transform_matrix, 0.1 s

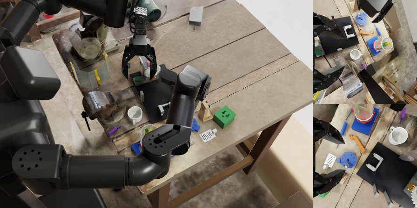R 546 -118 92, -1 2 -100, 89 45 0, 79. L 436 76 186, -24 -33 -91, -87 48 5, 84. Camera 103 -640 1211, 27 47 -84, 87 -49 0
right matrix: -0.454 0.891 -0.014 0.546 0.891 0.454 0.023 -0.118 0.027 -0.002 -1.000 0.092; gripper: 0.079
left matrix: -0.423 -0.873 -0.242 0.436 -0.809 0.484 -0.335 0.076 0.409 0.054 -0.911 0.186; gripper: 0.084

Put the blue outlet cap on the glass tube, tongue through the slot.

right matrix: -0.468 0.884 -0.009 0.552 0.884 0.468 0.016 -0.117 0.019 0.000 -1.000 0.074; gripper: 0.080
left matrix: -0.423 -0.873 -0.242 0.436 -0.809 0.484 -0.334 0.076 0.409 0.054 -0.911 0.186; gripper: 0.085
